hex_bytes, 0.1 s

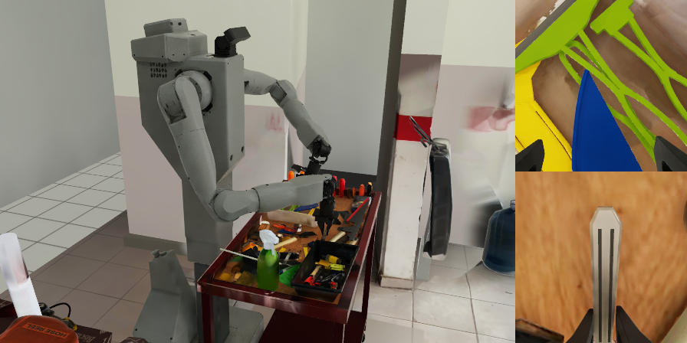R 279 890 1705, 1 100 2, 95 0 -31, 15. L 212 811 1959, -37 90 -23, -48 2 88, 74. Base. Head 0 58. Camera 903, 0 34 94, 100 0 0

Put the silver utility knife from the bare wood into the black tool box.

8087FB801800800800FFF7E17F578E7BE7BF8882BE800800800800800
